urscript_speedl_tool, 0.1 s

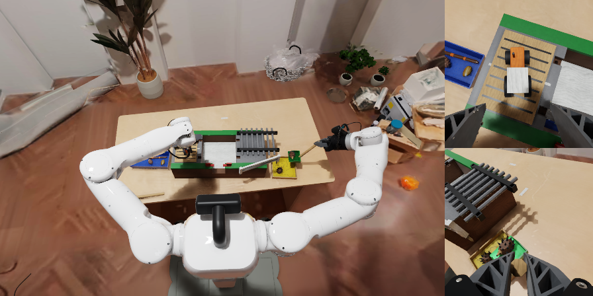R 427 1067 655, -64 67 38, 69 26 68, 12. L -195 1035 639, -12 93 35, 95 0 32, 62. Camera 1273, -2 86 52, 100 2 0

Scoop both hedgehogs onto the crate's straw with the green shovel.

speedl(in_tool([-0.013, 0.002, -0.001, 0.00, 0.00, 0.00]), a=5) # right
rq_move(255) # right
speedl(in_tool([0.000, 0.000, 0.000, 0.00, 0.00, 0.00]), a=5) # left
rq_move(66) # left
